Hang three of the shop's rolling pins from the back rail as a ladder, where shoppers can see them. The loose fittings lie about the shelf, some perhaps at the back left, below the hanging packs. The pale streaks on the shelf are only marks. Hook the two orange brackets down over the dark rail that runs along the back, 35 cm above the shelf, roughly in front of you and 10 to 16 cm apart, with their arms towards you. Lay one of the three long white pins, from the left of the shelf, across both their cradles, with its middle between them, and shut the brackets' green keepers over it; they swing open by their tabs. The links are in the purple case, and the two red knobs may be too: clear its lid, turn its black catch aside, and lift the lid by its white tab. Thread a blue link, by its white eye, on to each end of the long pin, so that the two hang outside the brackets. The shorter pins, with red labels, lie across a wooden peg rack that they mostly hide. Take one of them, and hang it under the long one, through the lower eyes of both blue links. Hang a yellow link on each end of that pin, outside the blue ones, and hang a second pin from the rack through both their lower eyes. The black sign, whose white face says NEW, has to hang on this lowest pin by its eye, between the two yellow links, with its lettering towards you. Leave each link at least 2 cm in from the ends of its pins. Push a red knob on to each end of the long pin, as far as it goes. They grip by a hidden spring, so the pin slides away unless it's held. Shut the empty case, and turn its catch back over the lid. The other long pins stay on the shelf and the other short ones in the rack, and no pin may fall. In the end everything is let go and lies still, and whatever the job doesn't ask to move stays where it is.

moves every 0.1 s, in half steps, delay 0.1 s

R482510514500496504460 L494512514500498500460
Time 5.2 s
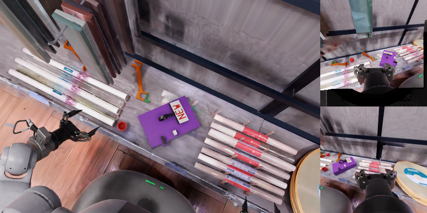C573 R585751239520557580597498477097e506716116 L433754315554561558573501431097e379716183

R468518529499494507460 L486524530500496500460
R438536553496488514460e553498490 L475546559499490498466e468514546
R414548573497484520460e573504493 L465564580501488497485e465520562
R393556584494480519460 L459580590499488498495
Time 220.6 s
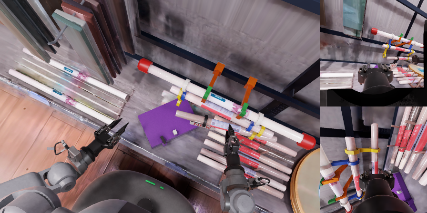C573 R568764307508537593489593464030e552735147 L465759313566526571576475439033e346695222

R510500506500510500490
R506500506500510500490
R505500509500512500490e471518513
R499498512501512502490
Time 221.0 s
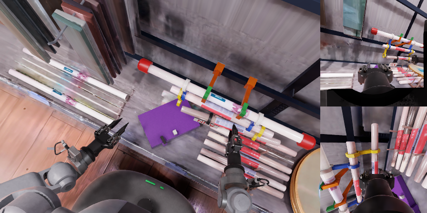C573 R571764307515537592487593465030e550737148 L465759313566526571576475439033e346695222

R498498513501514502490
R496500509500508500490
R489498506
R496498502
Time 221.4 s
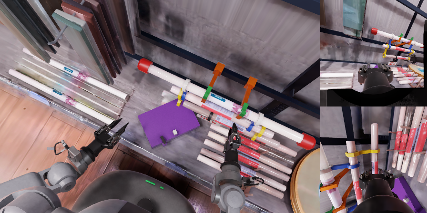C573 R571764309522537591484593466030e545739150 L465759313566526571576475439033e346695222

hold
hold
hold
hold
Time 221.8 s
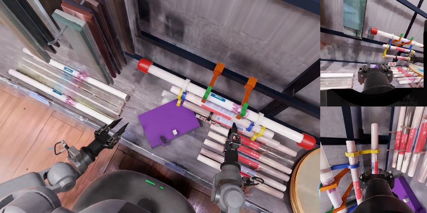C573 R571764309522537590484593466030e545739150 L465759313566526571576475439033e346695222

hold
hold
hold
hold
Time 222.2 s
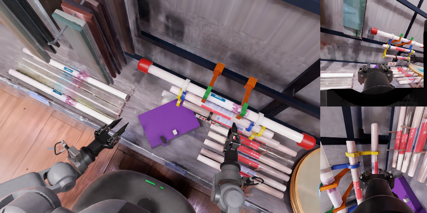C573 R571764309522537591484593466030e545740151 L465759313566526571576475439033e346695222

hold
R496500502501502502490
R495500503500502504490
R488498504
R485500506
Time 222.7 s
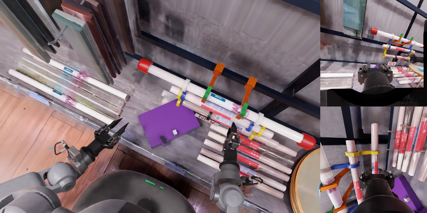C573 R570764309522537590482593467030e544740151 L465759313566526571576475439034e346695222

R484500508
R486500508
R489500506
R492502502
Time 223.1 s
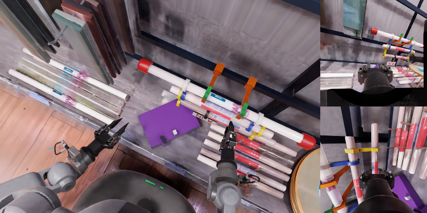C573 R568763311522537590482592467030e543741152 L465759313566526571576475439034e346695222

R493500504
R491500505
R488500507
R492500502
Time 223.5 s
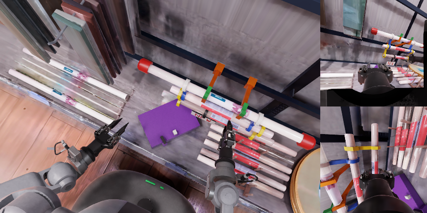C573 R566763312522537590482592467030e543741153 L465759313566526571576475439034e346695222

hold
hold
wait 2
R491502505
R480502509
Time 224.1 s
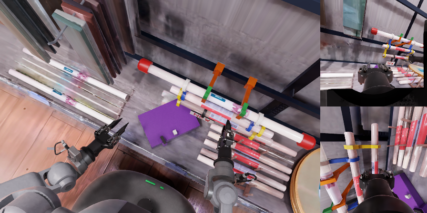C573 R565763312522537590482592467030e542742153 L465759313566526571576475439034e346695222

R469500514
R466500516
R470500516
R473504512502498499490
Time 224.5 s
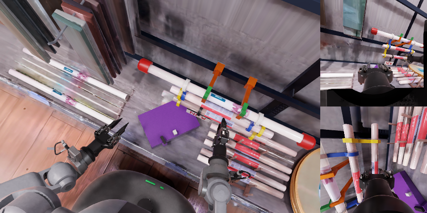C573 R560763314522537590482593467030e540743155 L465759313566526571576475439034e346695222

R486506508500498500523
R495504503500500500523
R499502503500500500518
R497506499498500501505
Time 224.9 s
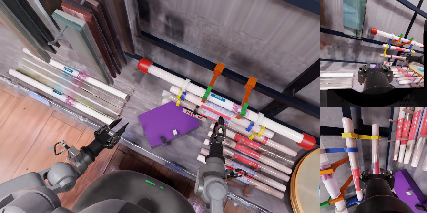C573 R558763316522536591483593467049e539744157 L465759313566526571576475439034e346695222

R497506499
R497506499
R497504499
R499504498
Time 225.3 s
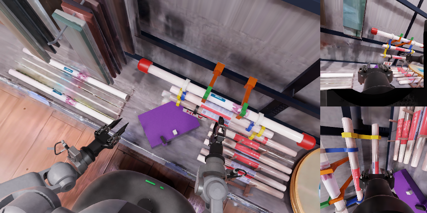C573 R558763316522536591483593467051e539743156 L465759313566526571576475439034e346695222

hold
R496496484
R492488468
R491478448
R491472437
R492474443
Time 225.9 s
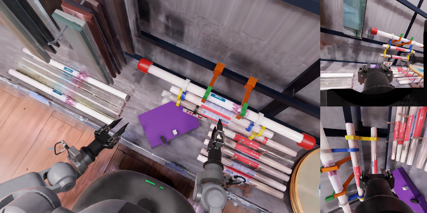C573 R555761306521537590482592466051e538740148 L465759313566526571576475439034e346695222

R498472445
R502474440
R504480448e487468446
R509482457e487472455
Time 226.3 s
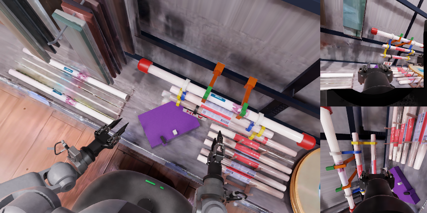C573 R554757296521537590482592466051e538735138 L465759313566526571576475439034e346695222

R511484460
R509488466
R506490472
R507490478
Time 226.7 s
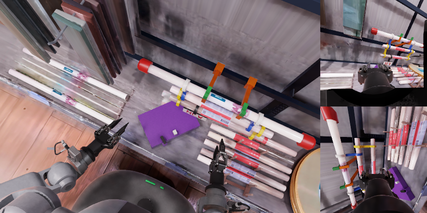C573 R555756289521537590482592466051e536729130 L465759313566526571576475439034e346695222

R505492488
R504494491
R503494489
R502494487
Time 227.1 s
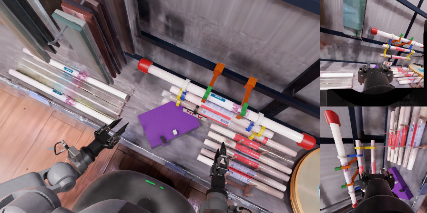C573 R556755286521537590482592466051e536727127 L465759313566526571576475439034e346695222

R502492487
R502494487
R503494489
R503494494
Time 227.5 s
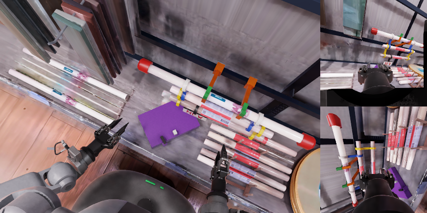C573 R556754283521537590482592466051e536725125 L465759313566526571576475439034e346695222

R504494498
R502496499
hold
hold
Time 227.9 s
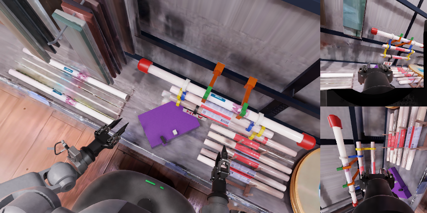C573 R556754283521537590482592466051e536724124 L465759313566526571576475439034e346695222

hold
hold
hold
hold
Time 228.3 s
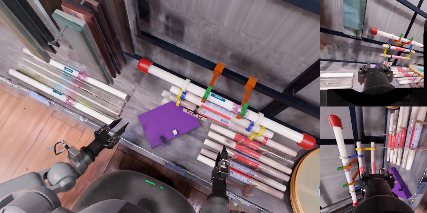C573 R556754283521537590482593467051e536724124 L465759313566526571576475439034e346695222

hold
hold
hold
hold
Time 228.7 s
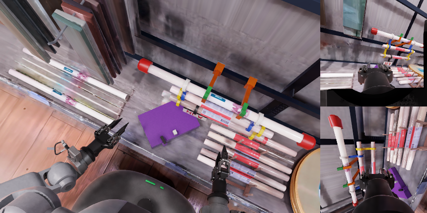C573 R556754283521537590482593467051e536724124 L465759313566526571576475439034e346695222

hold
hold
hold
hold
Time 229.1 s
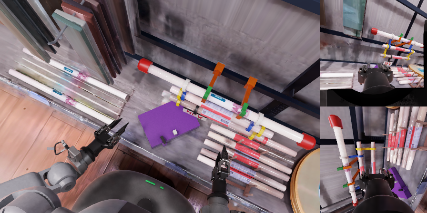C573 R556754283521537590482593467051e536724124 L465759313566526571576475439034e346695222

done
